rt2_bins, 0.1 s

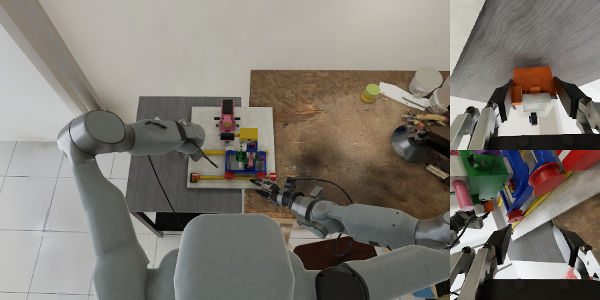R 364 -85 68, 47 68 -56, -40 -40 -82, 57. L 566 248 40, 42 40 -81, -70 72 0, 52. Camera -7 4 1229, 40 2 -91, 1 -100 -1

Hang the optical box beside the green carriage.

0 128 128 128 128 128 128 110 120 119 135 128 128 119 226
